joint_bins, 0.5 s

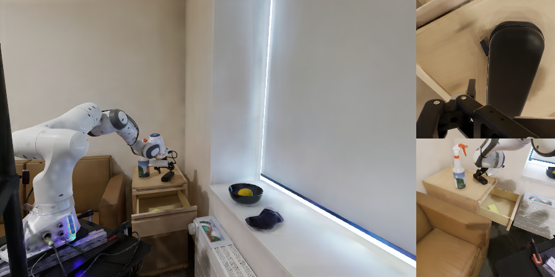R joints 24 67 -17 -69 31 157 -27, 827 150 53, 41 7 -91, -30 95 -6, 90. Camera -382 -806 542, 89 44 -14, 45 -89 2

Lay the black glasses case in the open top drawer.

124 145 127 151 125 122 134 255
